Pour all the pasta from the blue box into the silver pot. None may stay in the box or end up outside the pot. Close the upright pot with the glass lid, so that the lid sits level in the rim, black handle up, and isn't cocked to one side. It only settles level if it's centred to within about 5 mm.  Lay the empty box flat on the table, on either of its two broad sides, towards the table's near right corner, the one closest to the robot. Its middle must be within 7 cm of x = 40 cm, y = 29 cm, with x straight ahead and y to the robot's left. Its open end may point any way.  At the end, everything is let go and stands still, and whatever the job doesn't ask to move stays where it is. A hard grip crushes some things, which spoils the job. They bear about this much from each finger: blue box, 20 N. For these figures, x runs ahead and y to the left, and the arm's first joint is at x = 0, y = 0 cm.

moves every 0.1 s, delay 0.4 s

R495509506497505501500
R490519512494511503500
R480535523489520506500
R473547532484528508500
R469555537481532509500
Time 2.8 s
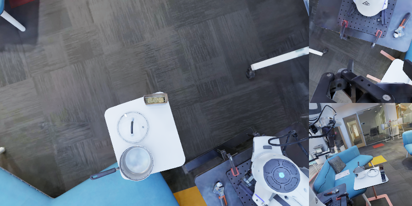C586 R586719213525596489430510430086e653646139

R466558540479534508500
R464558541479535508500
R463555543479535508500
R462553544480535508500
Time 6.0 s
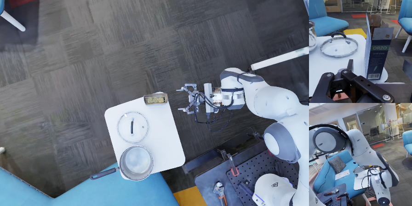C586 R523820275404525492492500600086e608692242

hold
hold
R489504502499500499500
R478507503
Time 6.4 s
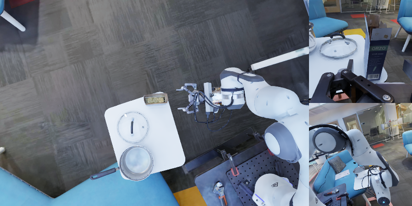C586 R523820275404525493493501600086e608692243

R478507503
R475509501
R475510500499499499500
R476510500
R479509499
R482508499
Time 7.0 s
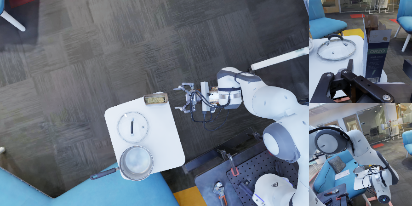C586 R518821276404526493493502600086e607693243

R486507500
R488507500
R489506500
R489506499
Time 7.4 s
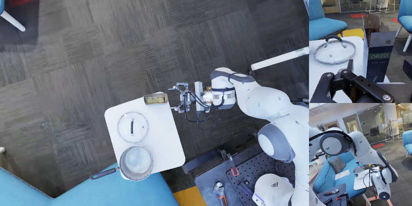C586 R512822276404526493493503600086e604696242

R488506498
R490505498
R493505498500499499464
R495504498500499499464
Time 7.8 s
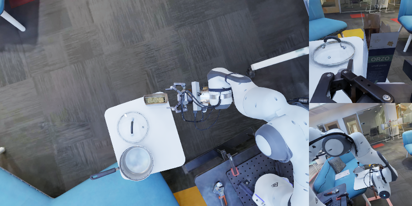C586 R509823277404526493493503600086e603698242

R497504499500500499467
R498503499500500499477
R498503498500499499486
R498502498500499499495
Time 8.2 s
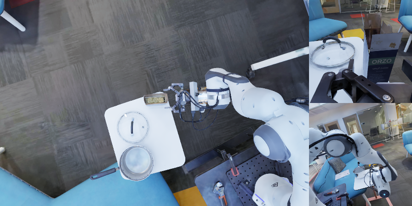C586 R507824276404526493493503600074e602699242

R498502499
hold
hold
R502501501
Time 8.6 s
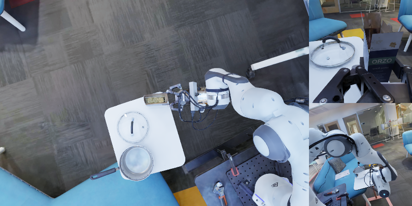C586 R507824276404526493493504600050e601699242

R502501501
hold
hold
R500499499500500501494
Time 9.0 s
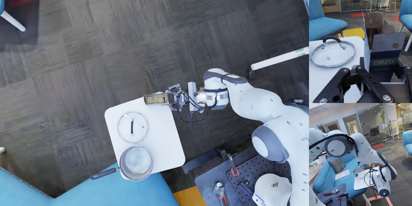C586 R506825276404527492493504600050e600699242

R500499499500500501494
hold
hold
hold
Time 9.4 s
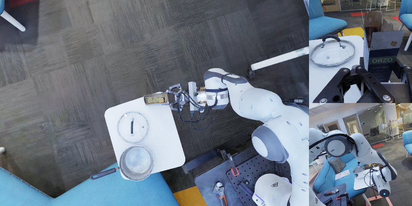C586 R507825276404527492493504600049e600699242

hold
hold
hold
hold
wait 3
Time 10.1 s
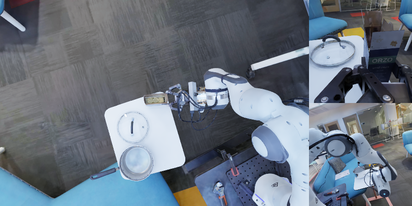C586 R507825276404527492493504600045e600699242

hold
hold
R500499500501500500506
R500499500501500500506
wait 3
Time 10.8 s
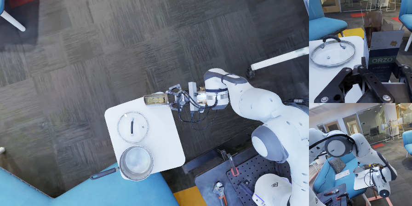C586 R507825276404526492493504600046e600699242

hold
hold
hold
hold
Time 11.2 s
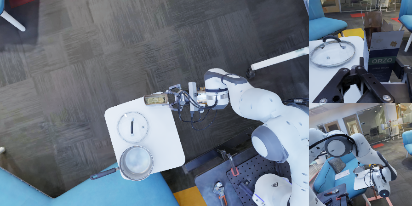C586 R507825276404526492493503600051e600699242

hold
R500499500500500500494
R500499500500500500494
hold
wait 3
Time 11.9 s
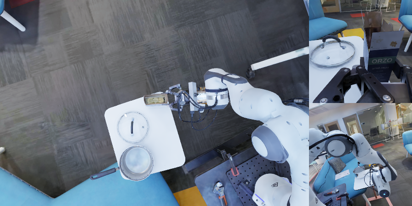C586 R507825276404526492493503600045e600699242

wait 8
R500500500500500500506
R500500500500500500506
hold
hold
hold
hold
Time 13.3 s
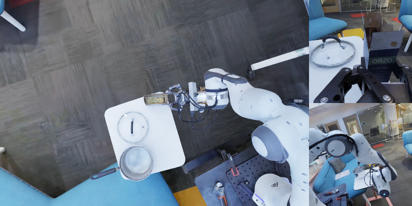C586 R507825276404526492493503600051e600699242

hold
hold
hold
hold
R501500499500500500493
R501500499500500500493
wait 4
